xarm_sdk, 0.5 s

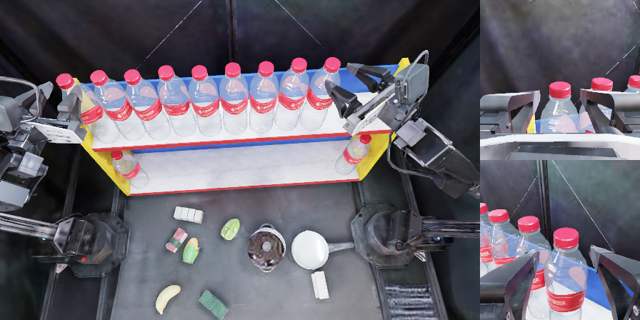R 221 -211 552, 81 59 -2, 59 -81 1, 53. L 208 334 558, 98 -17 0, -17 -98 0, 53. Camera -169 -8 1038, 41 0 -91, -3 -100 -1
right.set_servo_cartesian([221.3, -210.6, 551.9, 161.7, -89.0, 54.5])
right.set_gripper_position(707)
left.set_servo_cartesian([208.2, 333.9, 557.6, -119.2, -89.8, -70.8])
left.set_gripper_position(707)

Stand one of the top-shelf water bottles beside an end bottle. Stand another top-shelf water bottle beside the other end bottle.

right.set_servo_cartesian([240.2, -193.3, 552.0, 141.5, -88.6, 74.6])
right.set_gripper_position(690)
left.set_servo_cartesian([220.6, 330.7, 554.6, -87.0, -89.3, -103.1])
left.set_gripper_position(696)
